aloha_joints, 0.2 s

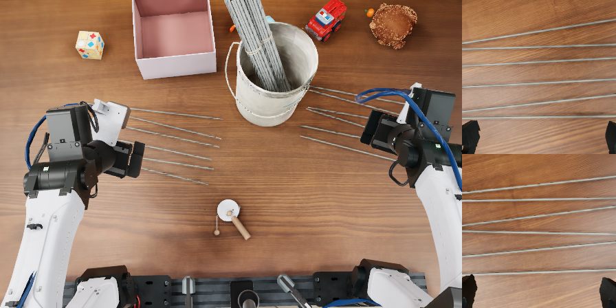R joints -9 72 48 -33 4 9, 311 -315 142, 52 -16 -84, -33 -94 -2, 89. L joints 4 67 45 -38 9 19, 289 246 143, 52 -13 -84, -29 -96 -2, 88. Camera 24 30 894, 31 -1 -95, -2 -100 1
[0.077, 1.161, 0.785, -0.655, 0.160, 0.331, 0.95, -0.163, 1.258, 0.839, -0.580, 0.064, 0.153, 0.96]

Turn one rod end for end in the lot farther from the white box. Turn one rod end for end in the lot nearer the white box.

[0.071, 1.341, 0.882, -0.685, 0.179, 0.725, 0.84, -0.140, 1.417, 0.934, -0.633, 0.122, 0.547, 0.85]
